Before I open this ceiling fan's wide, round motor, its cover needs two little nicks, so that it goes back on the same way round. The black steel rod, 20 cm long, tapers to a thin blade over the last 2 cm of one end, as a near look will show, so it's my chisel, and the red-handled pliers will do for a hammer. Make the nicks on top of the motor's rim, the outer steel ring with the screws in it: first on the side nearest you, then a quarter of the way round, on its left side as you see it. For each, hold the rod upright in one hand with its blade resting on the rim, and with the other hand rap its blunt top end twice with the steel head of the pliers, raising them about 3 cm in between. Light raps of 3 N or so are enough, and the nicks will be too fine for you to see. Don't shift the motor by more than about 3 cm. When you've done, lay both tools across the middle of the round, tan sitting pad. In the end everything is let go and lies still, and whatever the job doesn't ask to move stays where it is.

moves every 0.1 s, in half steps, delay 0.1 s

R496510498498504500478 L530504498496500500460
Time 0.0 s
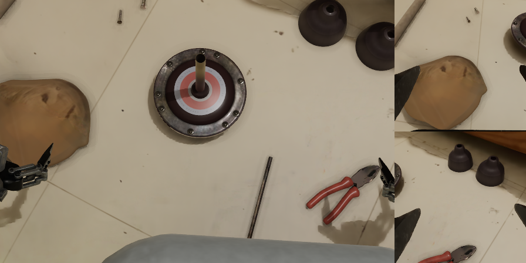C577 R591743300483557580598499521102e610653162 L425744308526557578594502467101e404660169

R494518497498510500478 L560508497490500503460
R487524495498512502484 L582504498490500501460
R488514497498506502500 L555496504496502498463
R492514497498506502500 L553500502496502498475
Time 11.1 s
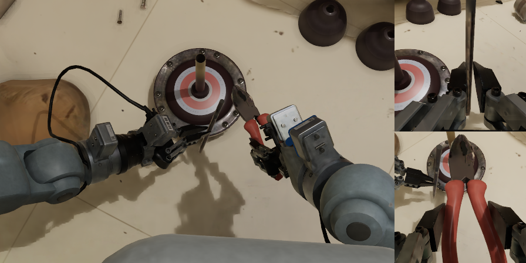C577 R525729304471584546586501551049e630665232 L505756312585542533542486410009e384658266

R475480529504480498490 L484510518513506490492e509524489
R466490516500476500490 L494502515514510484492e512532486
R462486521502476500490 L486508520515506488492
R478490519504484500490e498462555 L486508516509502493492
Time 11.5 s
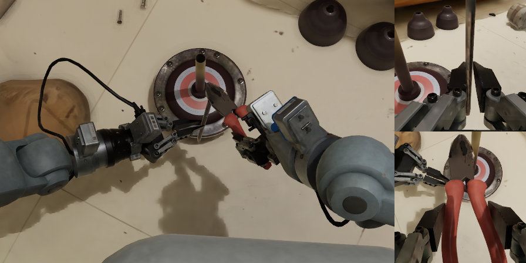C577 R517726307464584540575501566050e631656249 L502757315590530532535493407009e386662265

R479494513502486500490 L495506509507504493492
R483498510500486500490 L497504508509506493492
R481496512502488500490 L497506508507504493492e510530479
R486496514502490500490e494472537 L497506506507502495492e509530473
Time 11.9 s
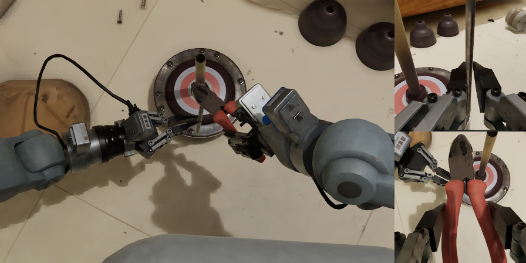C577 R514726309460584537569501572050e631651257 L501758316593524529531496405009e389666265

R483496510502490500490e495470539 L497504508505502493492
R485496512502490500490 L497502508505504493492
R483496508500488500490 L497502510507502495492e512526482
R489496507502492500490 L499502506506500497492e507524473
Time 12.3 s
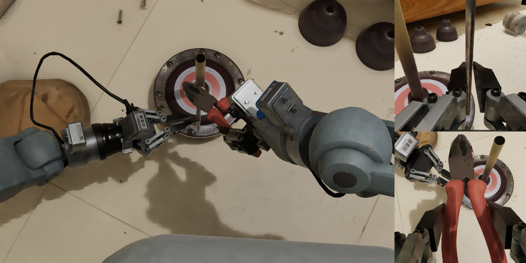C577 R511726309457584533564502577050e630646262 L500759317594519528528500404009e390670262

R493496509e497478523 L500500504
R495498505e498478518
R498496504
R498496504
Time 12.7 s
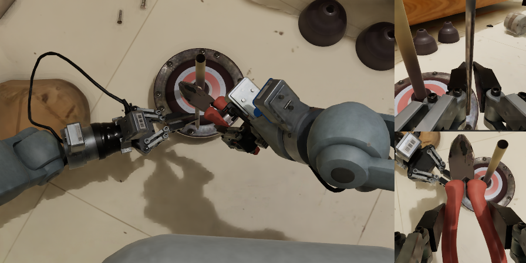C577 R511726310457584533563501578050e630644264 L500759318594518529529500404009e391672259

R496496502
R496498502
hold
hold
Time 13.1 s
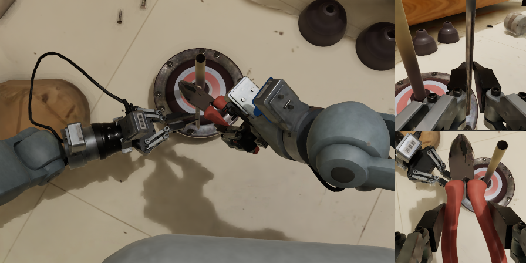C577 R510726310457584534563501578050e630644264 L500758318594518529529500404009e391673259

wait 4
L500506500
L500512502
L500510502
L498506502e507520477
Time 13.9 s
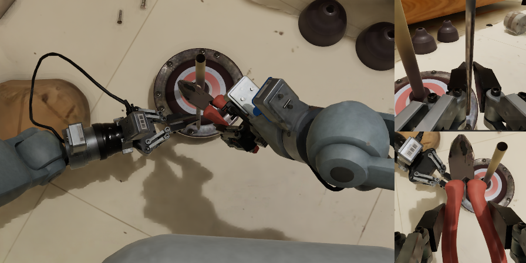C577 R510726311457584534563501578050e629644265 L501760318594518529529500404009e392674259

L498504502e507522471
L499506506
L498506504
L500500500
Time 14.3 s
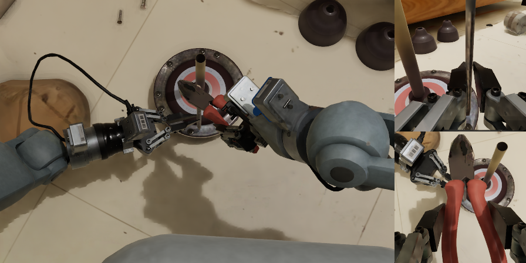C577 R510726311457584534563501578050e629644265 L501761318594517529529500404009e393676256

L500500500
hold
hold
hold
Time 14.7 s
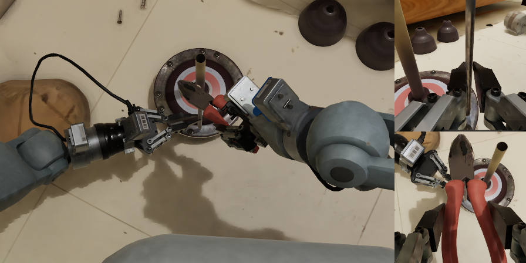C577 R510726311457584534563501578050e629644265 L501761318594518529529500404009e393676255

L498502500
hold
Le505508489
Le505508489
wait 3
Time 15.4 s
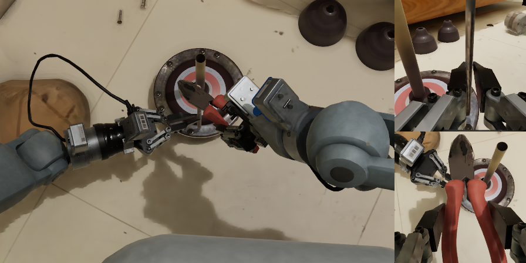C577 R510726311457584534563501578050e629644265 L501761318594517529529500404009e393677254

R504522500498502500490
R508544499
R507552495
R505546491e492488521
R501528494e491476527
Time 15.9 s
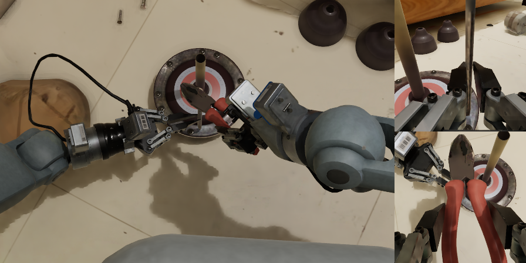C577 R511733311457583534563502577050e629645265 L501761318594517529529500404009e393677254

R506516497
R506472497
R504430498
R496460504e504462514
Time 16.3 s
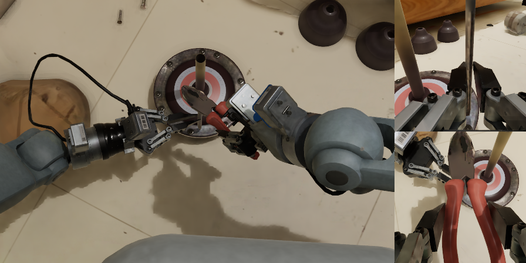C577 R512729310458585532563502577049e628641268 L501761318594517529529500404009e393677254

R495518505e491480523
R505554493
R507546495
R504528498
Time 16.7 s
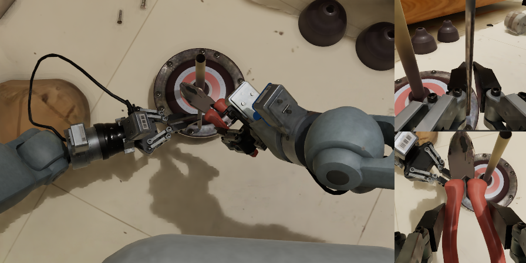C577 R511733311457584534563501578049e628638271 L501761318594517529529500404009e393677254

R502518496e492488517
R502470496e501464512
R505428495
R498438502
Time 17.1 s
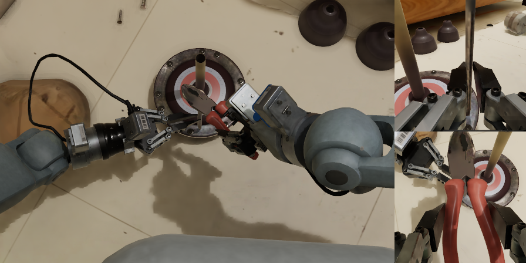C577 R512732310458585533563502577049e627636272 L501761318594517529529500404009e393677254

R495472505
hold
hold
R479490509496512496490 L482486514500490498492
R458480519491524495490 L461472529500478498492
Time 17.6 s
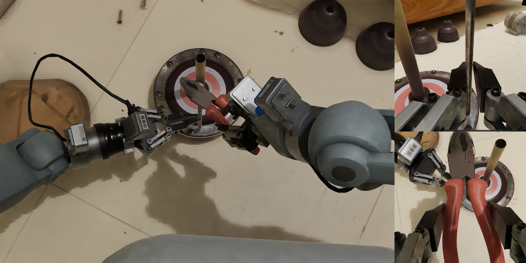C577 R511726311460585534567501575049e625633275 L500761319593518531531500405009e392676253

R433476532496522496490 L449472542502478500492
R434486542498518496490e419502582 L459472545502482498492e486498465
R448492534498514498490e431488566 L469478542502486496492e496508466
R455494542498514496490 L465484542502486496492
